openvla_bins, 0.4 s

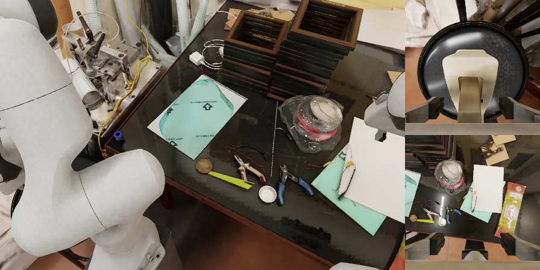R 414 17 598, -1 52 86, 93 32 -18, 78. L -521 142 947, 20 67 71, 69 -62 38, 77. Camera 833, 0 -53 -85

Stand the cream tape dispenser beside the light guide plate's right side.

128 128 128 128 128 128 254 125 132 135 128 129 128 255
